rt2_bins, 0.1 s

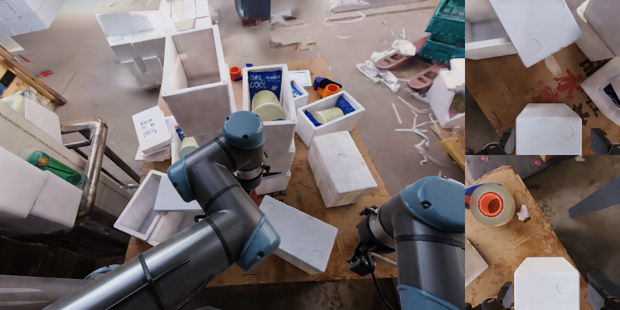R 356 -185 308, 0 2 -100, -96 29 1, 88. L 436 103 309, -1 2 -100, 96 -28 -1, 88. Camera 203 22 919, 50 23 -84, 23 -96 -12

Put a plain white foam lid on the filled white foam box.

1 128 128 128 128 128 128 0 128 128 128 128 128 128 1
